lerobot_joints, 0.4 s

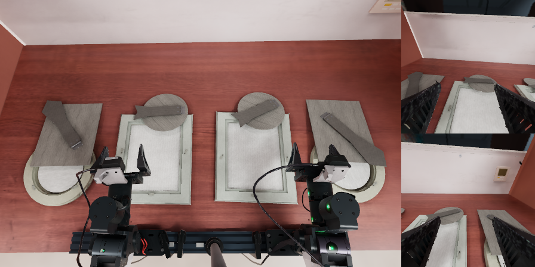R joints -3 1 1 -5 1 -1, 246 -265 176, 99 -7 -9, -7 -100 2, 93. L joints -2 0 1 -6 -5 -2, 242 253 180, 100 5 -7, 5 -100 2, 93. Camera 64 34 795, 34 1 -94, 0 -100 -2
{"right_j1.pos": -3.4, "right_j2.pos": 0.7, "right_j3.pos": 0.9, "right_j4.pos": -4.9, "right_j5.pos": 0.9, "right_j6.pos": -1.2, "right_grip.pos": 100, "left_j1.pos": -1.9, "left_j2.pos": 0.1, "left_j3.pos": 1.1, "left_j4.pos": -5.6, "left_j5.pos": -5.1, "left_j6.pos": -2.2, "left_grip.pos": 100}

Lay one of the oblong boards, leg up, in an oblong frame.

{"right_j1.pos": -6.1, "right_j2.pos": 11.0, "right_j3.pos": 11.0, "right_j4.pos": -11.9, "right_j5.pos": -2.1, "right_j6.pos": -1.6, "right_grip.pos": 100, "left_j1.pos": 8.2, "left_j2.pos": 10.8, "left_j3.pos": 11.1, "left_j4.pos": -12.4, "left_j5.pos": 4.6, "left_j6.pos": -0.6, "left_grip.pos": 100}
